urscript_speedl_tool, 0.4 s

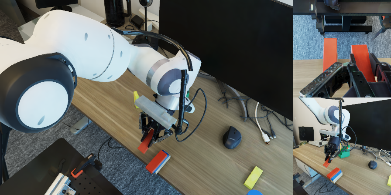R 2 754 409, -38 84 -38, -75 -5 66, 29. Camera 887, 0 78 63, 100 0 0

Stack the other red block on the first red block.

speedl(in_tool([0.038, -0.067, 0.031, 0.00, 0.76, 0.02]), a=5)
rq_move(220)
